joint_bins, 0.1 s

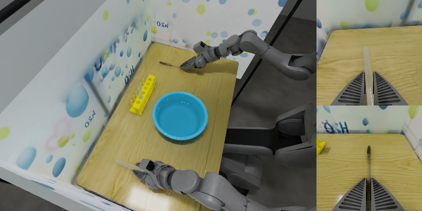R joints -91 -12 15 -130 14 -65 6, 498 -340 19, 71 0 -70, 0 -100 -1, 9. L joints 84 27 -10 -122 -30 65 -1, 531 322 19, 68 -8 -73, -12 -99 0, 20. Camera 378 460 861, 17 -49 -85, -95 -33 -1

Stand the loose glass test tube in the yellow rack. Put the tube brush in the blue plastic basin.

129 128 128 128 128 126 128 0 128 128 128 128 128 128 128 0
